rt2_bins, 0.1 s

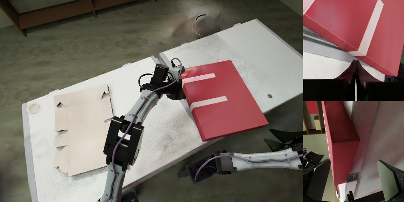R 9 -569 26, 95 -7 -31, -32 -12 -94, 86. L 331 -245 103, -9 -88 -47, -78 -24 58, 0. Camera 31 49 793, 43 -17 -89, -37 -93 0

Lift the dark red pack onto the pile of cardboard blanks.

0 128 129 126 130 127 128 0 128 128 128 128 128 128 255
